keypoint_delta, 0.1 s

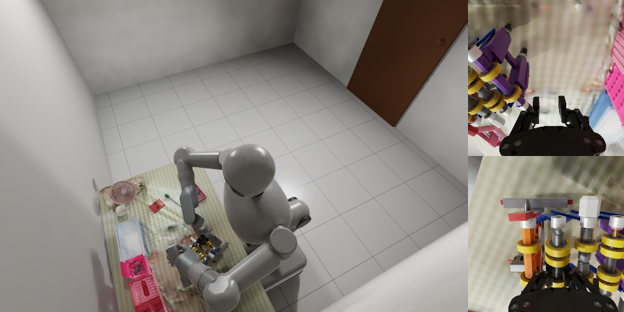R -162 1460 513, 15 98 -11, -61 1 -80, 13. L -291 1434 402, -9 98 18, -89 0 -45, 26. Camera 1615, 0 79 61, 100 0 0

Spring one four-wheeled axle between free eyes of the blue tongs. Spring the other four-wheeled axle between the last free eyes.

R493502504492500492507500512 L500500500496500498504500502
